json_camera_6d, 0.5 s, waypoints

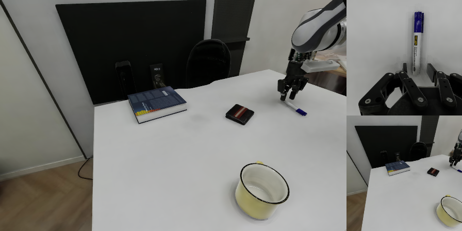R 543 -84 738, 5 87 49, -98 14 -15, 47. Camera 410, -4 -81 -58
{"arm": {"position": [0.543, -0.084, 0.738], "rotation": [0.198, 0.471, -0.860, -0.979, 0.140, -0.149], "gripper": 0.047}}

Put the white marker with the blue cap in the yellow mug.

{"arm": {"position": [0.541, -0.072, 0.751], "rotation": [0.202, 0.488, -0.849, -0.978, 0.147, -0.148], "gripper": 0.046}}
